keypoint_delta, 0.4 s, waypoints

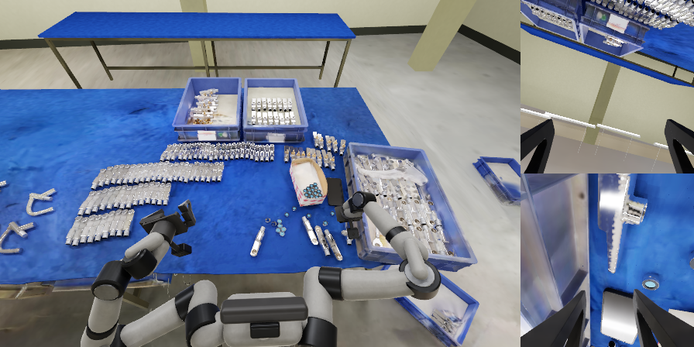R 418 912 490, 33 91 24, -94 33 3, 39. L -249 585 341, -4 38 93, -93 32 -17, 89. Camera 1013, 1 77 63, 100 -2 0

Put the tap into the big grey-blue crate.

R504557505506498495498503494
